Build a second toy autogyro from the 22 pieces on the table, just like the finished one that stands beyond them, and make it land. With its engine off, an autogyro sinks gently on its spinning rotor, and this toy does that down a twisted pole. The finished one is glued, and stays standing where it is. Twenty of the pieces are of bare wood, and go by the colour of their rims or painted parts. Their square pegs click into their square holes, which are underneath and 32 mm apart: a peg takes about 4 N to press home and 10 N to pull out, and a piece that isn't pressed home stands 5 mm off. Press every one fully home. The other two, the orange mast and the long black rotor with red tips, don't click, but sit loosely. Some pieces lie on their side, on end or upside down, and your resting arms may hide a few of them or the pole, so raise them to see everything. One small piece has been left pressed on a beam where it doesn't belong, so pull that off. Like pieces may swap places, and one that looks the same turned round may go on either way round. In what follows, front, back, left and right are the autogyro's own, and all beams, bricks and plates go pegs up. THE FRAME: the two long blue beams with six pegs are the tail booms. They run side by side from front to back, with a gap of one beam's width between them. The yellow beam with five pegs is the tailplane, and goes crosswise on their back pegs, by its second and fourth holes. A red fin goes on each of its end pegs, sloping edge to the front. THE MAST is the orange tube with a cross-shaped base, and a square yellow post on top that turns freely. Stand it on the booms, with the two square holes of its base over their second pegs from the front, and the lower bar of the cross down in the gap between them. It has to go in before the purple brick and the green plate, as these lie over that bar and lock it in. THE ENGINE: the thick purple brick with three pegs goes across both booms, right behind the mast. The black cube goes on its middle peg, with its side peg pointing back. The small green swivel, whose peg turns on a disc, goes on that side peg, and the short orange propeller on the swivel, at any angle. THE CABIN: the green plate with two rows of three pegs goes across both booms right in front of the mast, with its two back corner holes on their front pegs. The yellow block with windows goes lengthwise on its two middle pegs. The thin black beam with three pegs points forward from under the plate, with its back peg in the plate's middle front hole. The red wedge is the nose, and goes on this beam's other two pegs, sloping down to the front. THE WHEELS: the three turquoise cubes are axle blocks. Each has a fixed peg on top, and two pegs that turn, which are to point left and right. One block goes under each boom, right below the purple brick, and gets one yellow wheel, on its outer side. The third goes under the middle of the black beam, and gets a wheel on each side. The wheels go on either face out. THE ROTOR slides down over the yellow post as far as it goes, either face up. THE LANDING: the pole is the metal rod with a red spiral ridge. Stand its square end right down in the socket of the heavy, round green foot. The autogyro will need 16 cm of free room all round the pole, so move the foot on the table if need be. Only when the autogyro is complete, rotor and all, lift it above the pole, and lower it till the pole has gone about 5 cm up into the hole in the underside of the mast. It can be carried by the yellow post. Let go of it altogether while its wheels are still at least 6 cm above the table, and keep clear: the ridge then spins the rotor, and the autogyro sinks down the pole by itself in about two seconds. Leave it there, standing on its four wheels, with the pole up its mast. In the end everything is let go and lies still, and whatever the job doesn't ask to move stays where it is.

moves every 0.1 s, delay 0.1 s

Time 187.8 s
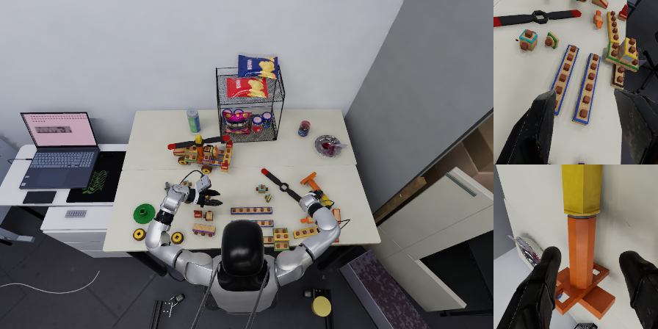C558 R585774380546570554432567470043e572714322 L479743360587549509527470408045e427726313

R503495503
R503495504
R503496503
R502496503
R500497502
R500498501
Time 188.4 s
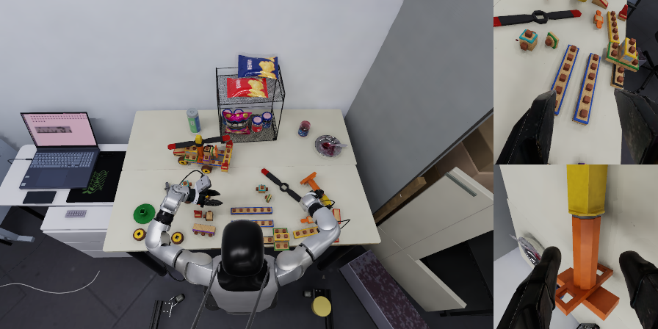C558 R585773381546569555433568471043e572714322 L479743360587549509527470408045e427726313

hold
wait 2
R503505503501499499500 L515500501
R506509507502498499500 L530500501
R508512508 L538498499500501499500
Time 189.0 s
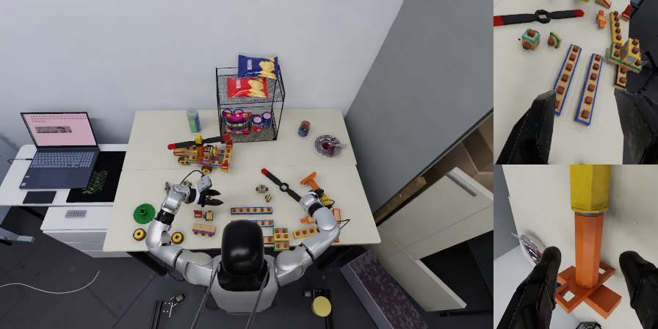C558 R586774382547568556434569471043e572715322 L481743361586549511528470409045e427727314

R509514509502499499500 L525498497
R511516511 L512499497
R512515511e488507511 L505498497
R512512510e487505511 L505497497
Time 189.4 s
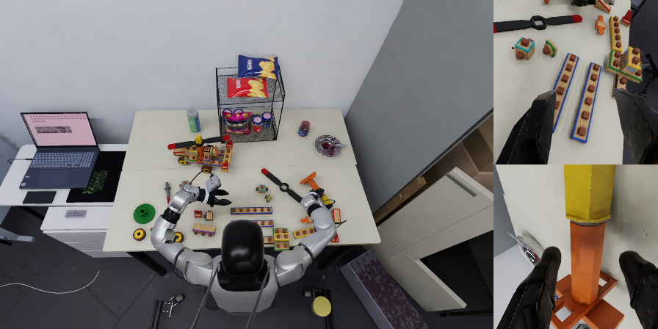C558 R588779386546567559435570471043e570718324 L488743361586549511529470409045e430729317

R511508505 L505497497
R510507501 L504497498
R507505500 L503498498
R504505499 L502498499
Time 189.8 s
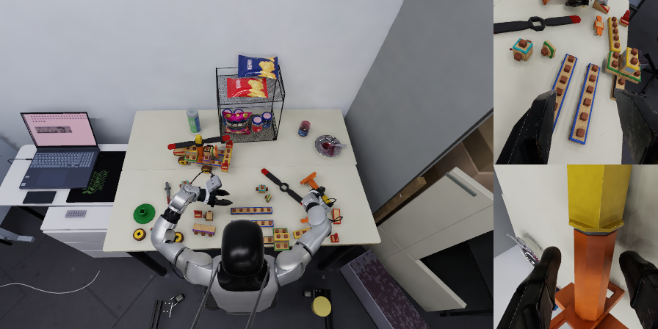C558 R590781389546566559435571472043e567720327 L488743360587549510528470409045e430729317

R503503498 L502499499
R502502498e497497502
R502503498499500500460e497497502
R502502498499500500460
